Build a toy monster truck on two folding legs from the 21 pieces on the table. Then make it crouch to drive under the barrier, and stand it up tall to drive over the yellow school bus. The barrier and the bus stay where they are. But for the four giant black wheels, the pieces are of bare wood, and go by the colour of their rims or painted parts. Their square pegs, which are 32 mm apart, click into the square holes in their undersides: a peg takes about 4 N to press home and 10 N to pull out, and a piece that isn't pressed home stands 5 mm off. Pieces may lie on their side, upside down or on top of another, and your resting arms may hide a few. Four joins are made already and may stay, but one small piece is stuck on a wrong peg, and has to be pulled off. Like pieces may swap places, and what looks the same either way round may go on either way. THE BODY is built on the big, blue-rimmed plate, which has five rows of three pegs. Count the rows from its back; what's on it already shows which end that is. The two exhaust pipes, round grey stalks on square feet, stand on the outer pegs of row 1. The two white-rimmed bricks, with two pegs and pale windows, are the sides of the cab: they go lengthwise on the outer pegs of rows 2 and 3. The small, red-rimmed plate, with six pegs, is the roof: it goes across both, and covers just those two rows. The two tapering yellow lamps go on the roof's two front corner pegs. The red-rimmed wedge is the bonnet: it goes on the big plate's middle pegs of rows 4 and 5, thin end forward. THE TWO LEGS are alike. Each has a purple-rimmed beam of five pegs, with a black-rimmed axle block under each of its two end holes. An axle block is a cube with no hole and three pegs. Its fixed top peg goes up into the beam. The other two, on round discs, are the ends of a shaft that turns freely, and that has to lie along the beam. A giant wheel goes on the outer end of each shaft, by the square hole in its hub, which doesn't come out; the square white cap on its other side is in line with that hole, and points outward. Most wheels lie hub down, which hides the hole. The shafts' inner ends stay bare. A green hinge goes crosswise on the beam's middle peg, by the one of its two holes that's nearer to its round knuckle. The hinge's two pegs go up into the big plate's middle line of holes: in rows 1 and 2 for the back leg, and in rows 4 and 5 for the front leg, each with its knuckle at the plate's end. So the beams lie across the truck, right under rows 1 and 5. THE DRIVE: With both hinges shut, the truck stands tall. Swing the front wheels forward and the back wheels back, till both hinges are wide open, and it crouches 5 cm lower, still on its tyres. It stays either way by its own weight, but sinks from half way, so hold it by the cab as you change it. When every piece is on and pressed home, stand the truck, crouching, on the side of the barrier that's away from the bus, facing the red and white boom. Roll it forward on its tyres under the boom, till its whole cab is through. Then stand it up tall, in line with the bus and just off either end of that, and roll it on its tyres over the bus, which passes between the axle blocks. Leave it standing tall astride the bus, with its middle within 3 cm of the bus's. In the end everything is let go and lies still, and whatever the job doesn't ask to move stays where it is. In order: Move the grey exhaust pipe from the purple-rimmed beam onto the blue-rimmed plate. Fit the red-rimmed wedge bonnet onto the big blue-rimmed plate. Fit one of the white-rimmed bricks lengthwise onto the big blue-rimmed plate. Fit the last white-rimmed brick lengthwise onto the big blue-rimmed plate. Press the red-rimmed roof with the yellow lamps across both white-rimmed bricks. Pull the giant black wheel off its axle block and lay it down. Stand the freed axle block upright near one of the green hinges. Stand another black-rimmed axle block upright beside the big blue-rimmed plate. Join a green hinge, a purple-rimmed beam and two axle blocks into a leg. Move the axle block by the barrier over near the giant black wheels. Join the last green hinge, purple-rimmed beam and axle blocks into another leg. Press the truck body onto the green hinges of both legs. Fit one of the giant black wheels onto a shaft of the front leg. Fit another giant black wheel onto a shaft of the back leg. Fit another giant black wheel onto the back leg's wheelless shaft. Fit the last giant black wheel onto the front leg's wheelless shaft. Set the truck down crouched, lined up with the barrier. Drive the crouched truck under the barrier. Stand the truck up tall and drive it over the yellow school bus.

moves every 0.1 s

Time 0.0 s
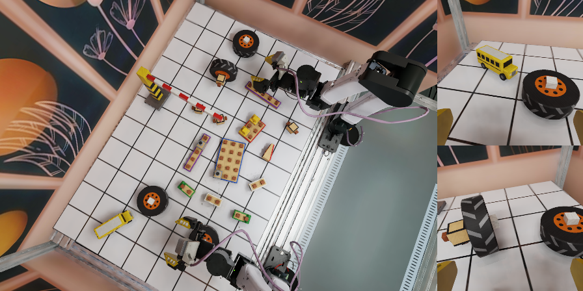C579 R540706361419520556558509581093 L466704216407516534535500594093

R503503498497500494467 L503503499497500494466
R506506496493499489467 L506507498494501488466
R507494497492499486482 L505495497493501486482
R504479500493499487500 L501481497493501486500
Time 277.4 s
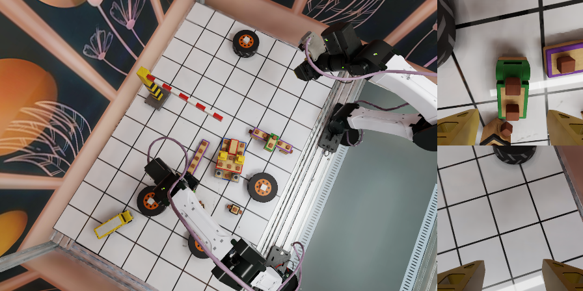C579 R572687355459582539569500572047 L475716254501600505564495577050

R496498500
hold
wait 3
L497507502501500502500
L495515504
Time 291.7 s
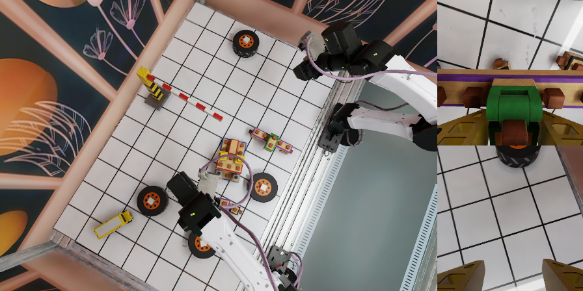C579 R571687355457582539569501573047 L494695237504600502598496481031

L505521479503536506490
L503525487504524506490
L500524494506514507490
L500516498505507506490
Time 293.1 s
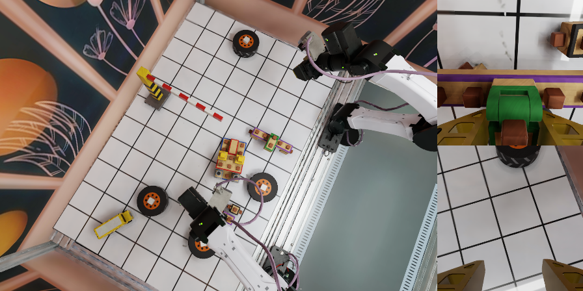C579 R571687355457582539569501573047 L499712226505600500588495454031

L499495500
L500497500
hold
hold
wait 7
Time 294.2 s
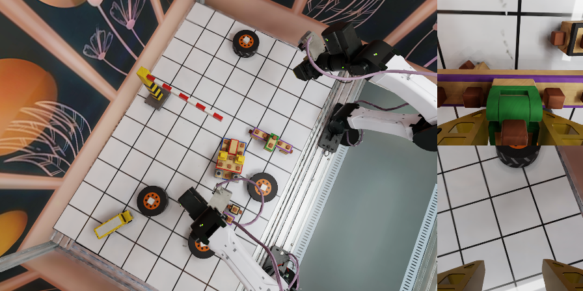C579 R571687355457582539569501573047 L499711226504600500588496453031

hold
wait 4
L502500503
L505500506
L510500513502499501490
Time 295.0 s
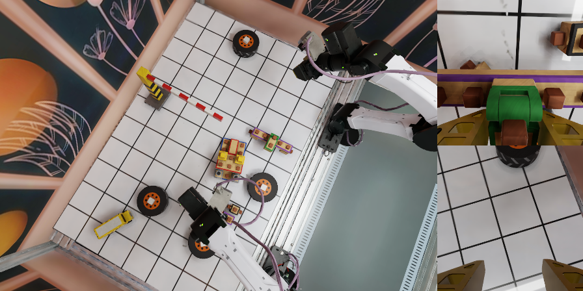C579 R571687355457582539569501573047 L499711227504600500588496453031

L515500519502497501490
L516501520502497501490
L513503519502496501490
L506504512502496501490
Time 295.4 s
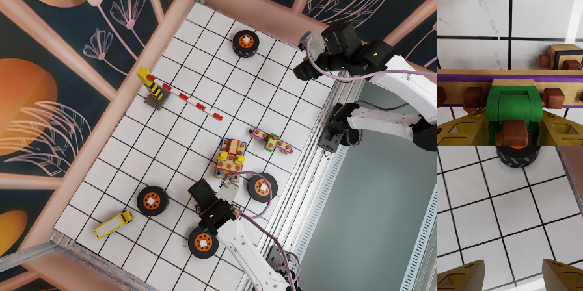C579 R571687355457582539569501573047 L504710232504600500588496453031

L501506508502496501490
L498506506502497501490
L498506506502498501490
L498505505502498501490
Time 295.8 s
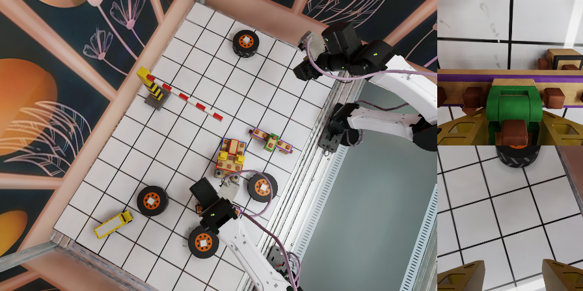C579 R571687355457582539569501573047 L505710232504600501589497455031

L498505505
L498505505
L498505505
L499505504
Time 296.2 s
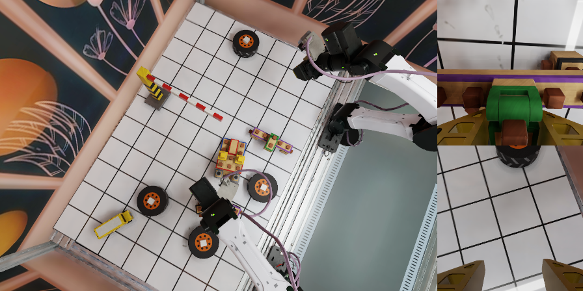C579 R571687355457582539569501573047 L504710233503600502590498456031

L500505502
L502505500
L503505499
L503505498
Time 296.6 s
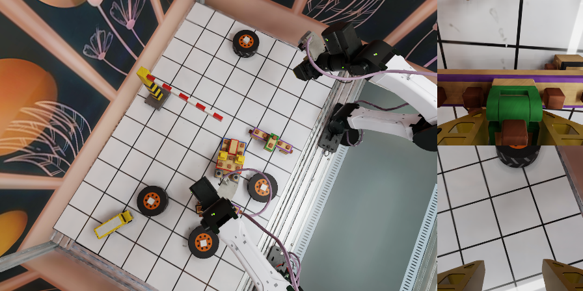C579 R571687355457582539569501573047 L504711234502600503590499456031

L502503498
L501503499
L501502499
L501502499
L501502499
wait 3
L501507499498500498490
L502513498496500497490
L501513498496500497490
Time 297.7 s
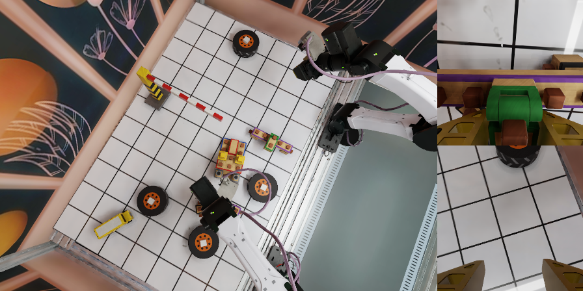C579 R571687355457582539569501573047 L504713233504600501590497456031

L501509499497500498490
L501503500
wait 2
L499504500
L497507499500500502490
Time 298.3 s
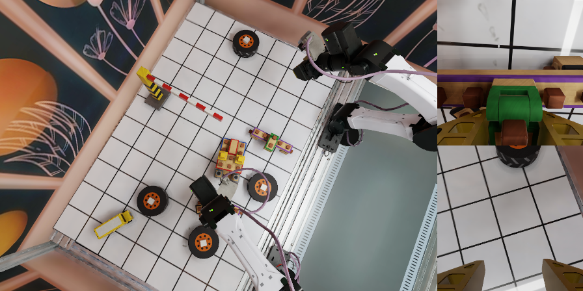C579 R571687355457582539569501573047 L504715233505600499590495457031

L495511499499500503490
L493515499498500504490
L492515498498500504490
L491516498497500505490
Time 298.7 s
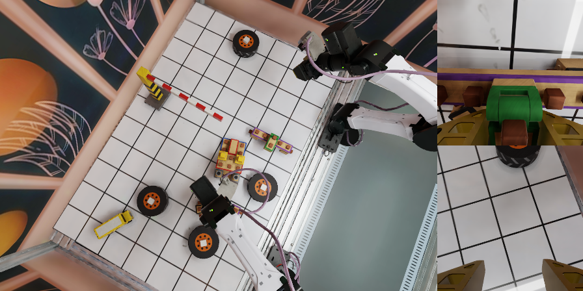C579 R571687355457582539569501573047 L504716233505600500590496457031

L492516496496500504490
L492516496496500504490
L497507497498500502490
L501499498499500500490
L501500498
L500500498
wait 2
L505485492496498498490
L510469485493495495490
L507447489494484496490
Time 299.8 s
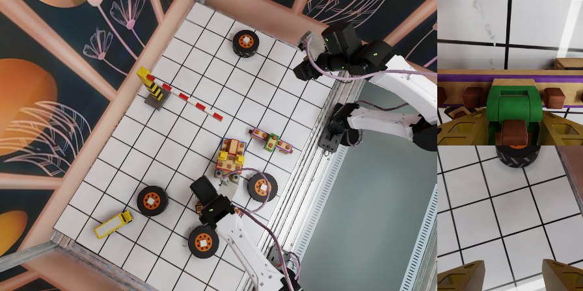C579 R571687355457582539569501573047 L505713232507600497591493459031

L502430496496473499490
L497431503500461502490
L497442503501453502490
L499460501501449500490
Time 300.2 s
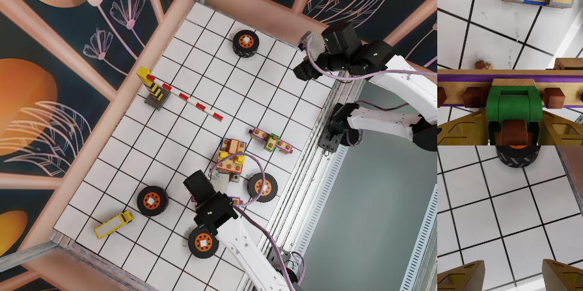C579 R571687355457582539569501573047 L503694238503600503600497493031

L499470502501447499490
L497479505502446499490
L495484508504446499490
L493487511505446500490
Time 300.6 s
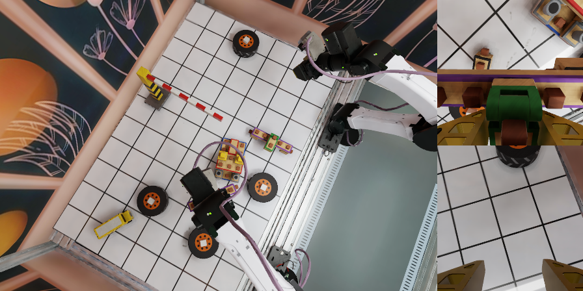C579 R571687355457582539569501573047 L502689242500600507591497542031

L492487513506447500490
L491489515507447500490
L490491515507447499490
L489495516507447499490
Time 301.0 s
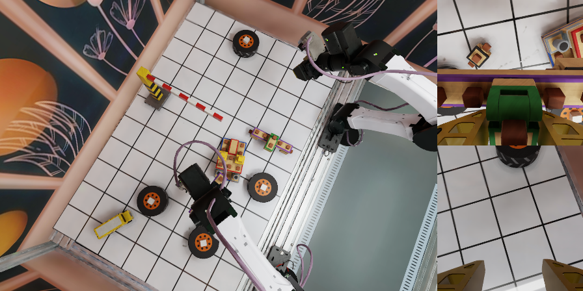C579 R571687355457582539569501573047 L499688247497600509559494580031

L488497518508447499490
L487503520507448499490
L486508522507449499490
L485520522505455499490
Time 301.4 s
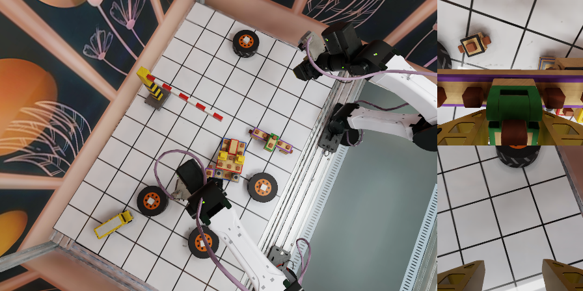C579 R571687355457582539569501573047 L495692252496600508514492599031

L486530520503461499490
L489537515500474498490
L494543508498484497490
L499538502497493497490
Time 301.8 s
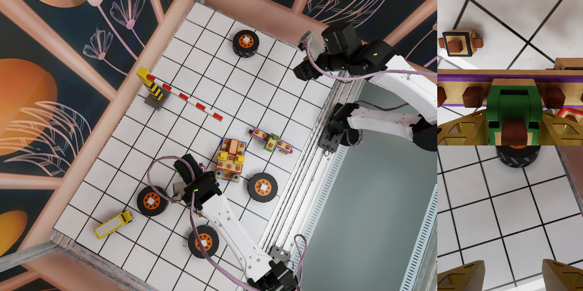C579 R571687355457582539569501573047 L492705255497600505488495599031

L502530497497497498490
L500516499
L498506501
L497501503
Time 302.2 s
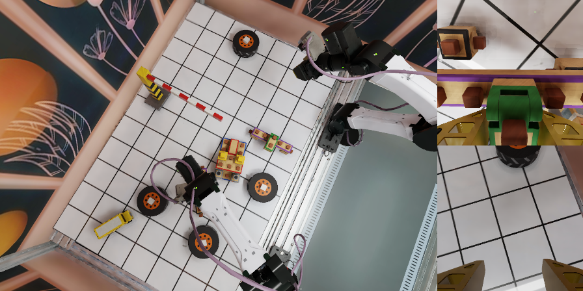C579 R571687355457582539569501573047 L493710254499600502487497599031

L497501502
L498501502
L498501501
hold
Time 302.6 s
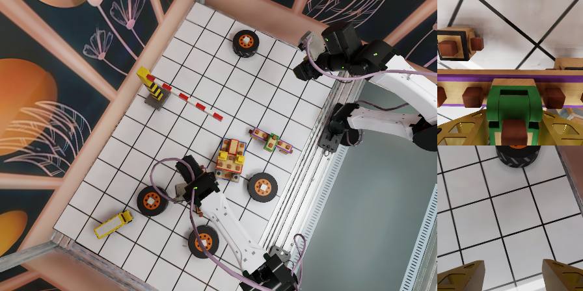C579 R571687355457582539569501573047 L493710255499600503487497599031

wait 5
L497499499
L494499499501501500490
L488499497502501501490
L482498496503502501490
L479498495503502502490
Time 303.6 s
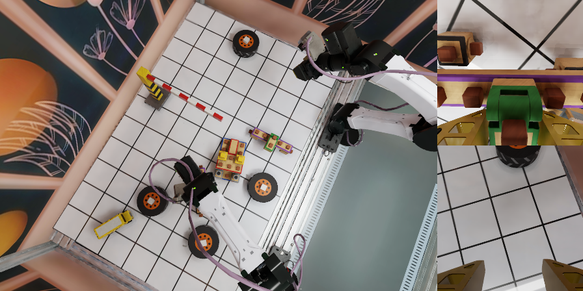C579 R571687355457582539569501573047 L491711254498600504486496599031

L478499495503502502490
L485501498503503502490
L490501501503503502490
L494501502502503501490
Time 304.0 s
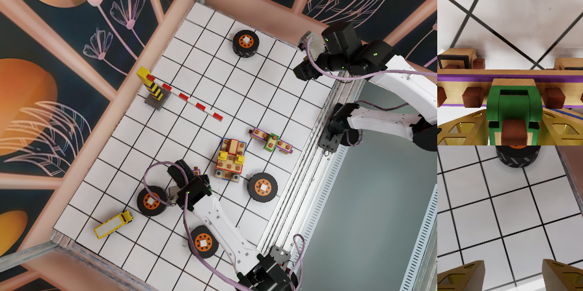C579 R571687355457582539569501573047 L487712254497600505486494599031

L496501500
L497500499
L497500499
L497499499
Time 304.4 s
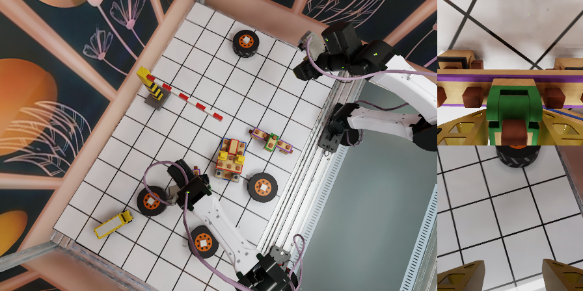C579 R571687355457582539569501573047 L487712254497600506487494599031

L497499499
L497499499
hold
hold
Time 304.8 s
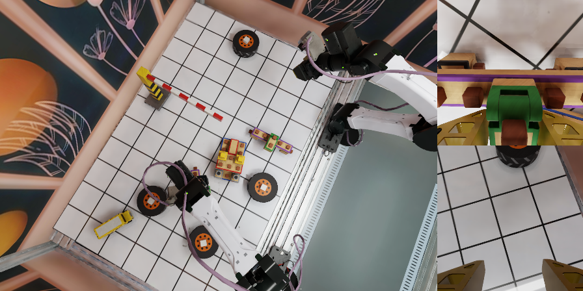C579 R571687355457582539569501573047 L486712253497600506488494599031

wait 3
L499499502
L499499502
L499499502
L499498502
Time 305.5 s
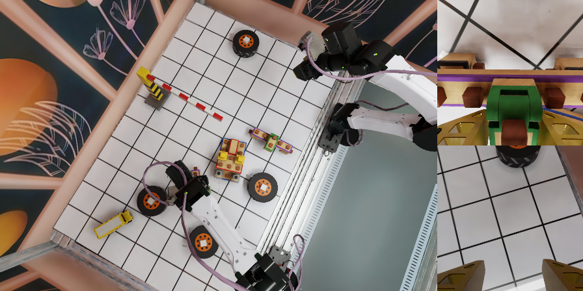C579 R571687355457582539569501573047 L486712253498600506489494599031

L499497502
L499498502
L500498501
hold
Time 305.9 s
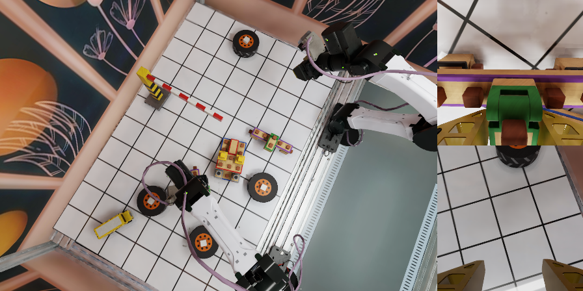C579 R571687355457582539569501573047 L486712254497600506489494599031

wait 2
L501504500498500499490
L501508499497500498490
L501508499497500498490
L503507497498500498490
L503504497
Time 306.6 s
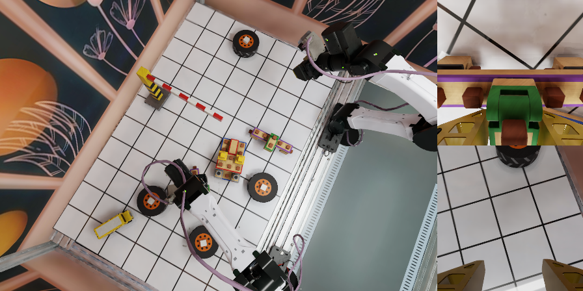C579 R571687355457582539569501573047 L485713254498600506489494599031

L503504497
L503504497
L503504497
L503504497
L503504497
L503504497
L503504497
L503504497
L503504497
L503504497
L503503497
L502503497
L503503498
L502499498499500500490
L502494498500500501490
L502493497502500501490
L503492496504500502490
L503493497504500502490
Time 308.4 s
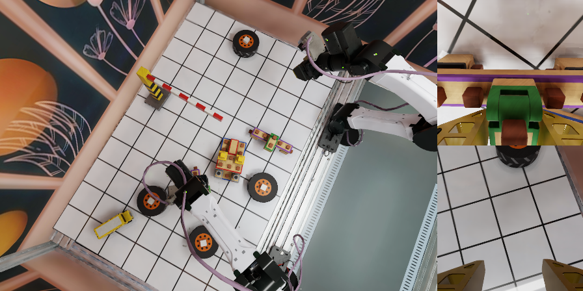C579 R571687355457582539569501573047 L487714253499600505489495599031

L501493499504500502490
L496487504505500504490
L495487504505500504490
L495487504505500504490
L496486504505500504490
L495487504505500504490
L496487504505500504490
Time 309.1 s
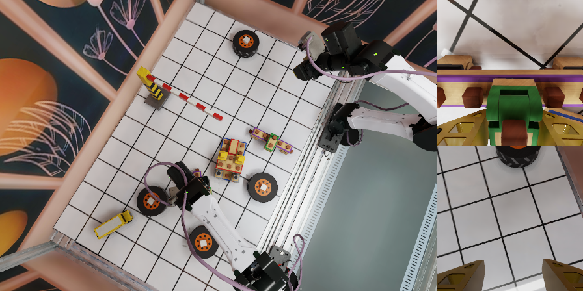C579 R571687355457582539569501573047 L487715252499600504488496599031

L496488504505500504490
L496489504504500503490
L496491503503500503490
L497493501
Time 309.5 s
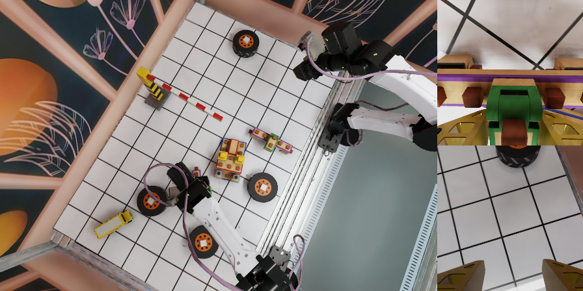C579 R571687355457582539569501573047 L487713253497600508489492599031

L497495501
L498497500
L499498500
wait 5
L500497500
L501495500499500500490
L502496500498500500490
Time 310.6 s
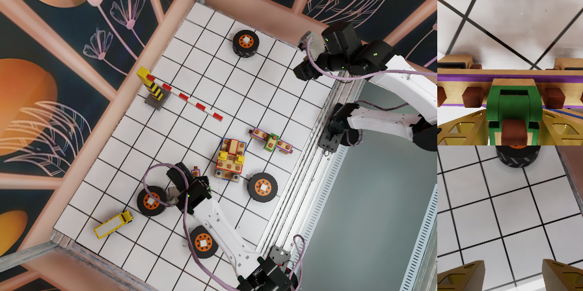C579 R571687355457582539569501573047 L486712253496600509489491599031

L502498500
L504500498497500499490
L504502497497500499490
L504502497497500499490
L503502497497500499490
L503502498497500499490
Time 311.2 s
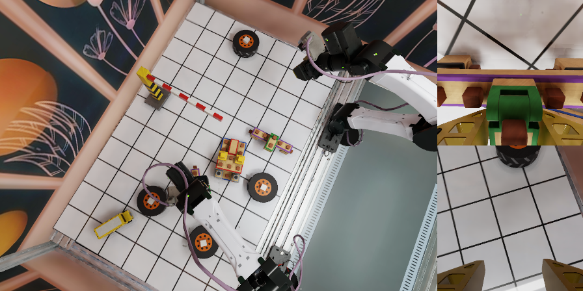C579 R571687355457582539569501573047 L486711254496599509489490599031

L504502498497500499490
L503502498497500499490
L501502497
L501502499
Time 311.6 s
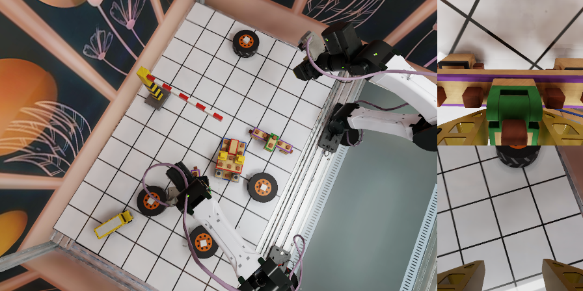C579 R571687355457582539569501573047 L486710253496600508489492599031

L501503500
L501504500
L501504500
L501504500
L500504500
L500504500
L500504500
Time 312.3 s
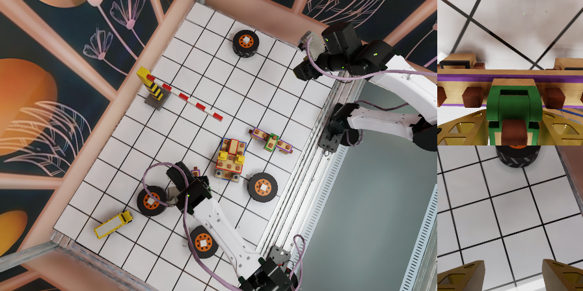C579 R571687355457582539569501573047 L486710253496600507489493599031

L500503500
L500503500
hold
hold
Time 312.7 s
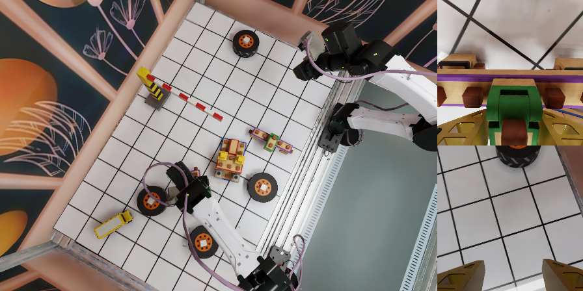C579 R571687355457582539569501573047 L487711253497600506488493599031

hold
hold
L501500501
L501500502
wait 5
L500505500499500499490
L501511499497500498490
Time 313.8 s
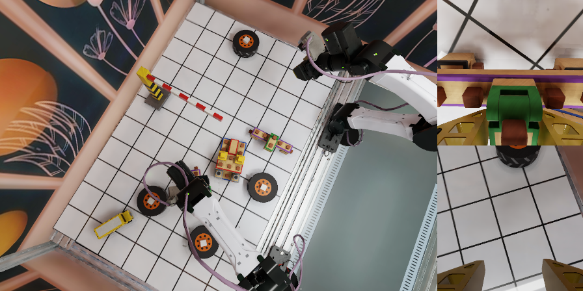C579 R571687355457582539569501573047 L487712253497600506488494599031

L501510499498500498490
L501506499
hold
hold
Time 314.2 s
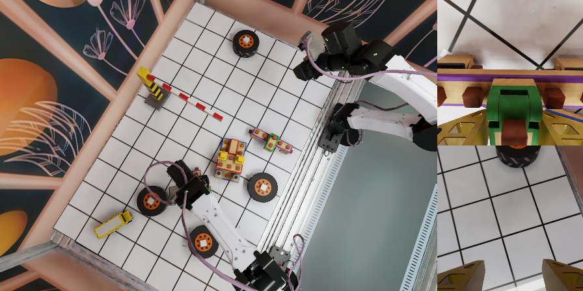C579 R571687355457582539569501573047 L487714253499600504488496599031

hold
L501505501
L501510502501500499490
L502516503502500498490
L503522504502500496490
L505526504502500495490
L507528505502500494490
